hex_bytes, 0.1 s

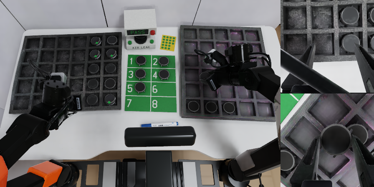R 248 715 336, -35 85 40, 76 1 65, 46. L -252 666 246, 0 77 64, 100 0 1, 59. Camera 790, -1 94 35, 100 2 0

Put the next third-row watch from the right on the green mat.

8A56C28838008047F4A9F800800800800800800689
